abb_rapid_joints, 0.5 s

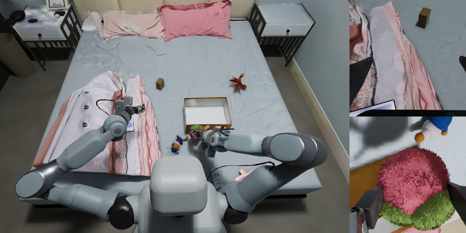R joints -80 -64 40 137 2 -9 -8, 432 -130 121, 59 27 -76, 8 92 39, 73. L joints 112 20 -101 -124 -140 30 -56, 543 215 288, 81 -12 -57, -13 -99 2, 101. Camera -92 5 1153, 53 -1 -85, -4 -100 -2
T_ROB_R: MoveAbsJ [-80.3,-63.7,40.2,136.6,2.2,-9.1,-7.7], vmax, fine, tool0;
T_ROB_R: g_MoveTo 72.7;
T_ROB_L: MoveAbsJ [112.3,20.2,-101.4,-124.2,-140.5,30.0,-55.8], vmax, fine, tool0;
T_ROB_L: g_MoveTo 101.4;

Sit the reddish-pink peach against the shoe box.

T_ROB_R: MoveAbsJ [-99.9,-70.0,51.9,142.0,-10.1,-42.1,-24.6], vmax, fine, tool0;
T_ROB_R: g_MoveTo 31.7;
